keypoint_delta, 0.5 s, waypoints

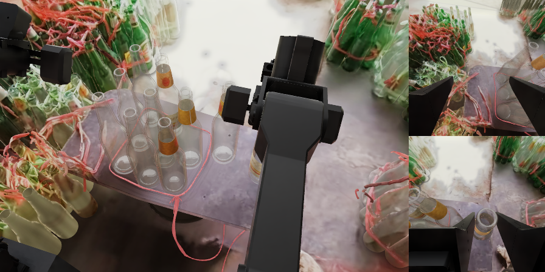R 137 454 374, 18 73 66, 96 0 -27, 26. L -305 414 477, 21 65 73, 96 -1 -27, 86. Camera 696, 0 82 58, 100 0 0

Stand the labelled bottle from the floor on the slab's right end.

R500503500481498506520498495 L500500500504500499496500501
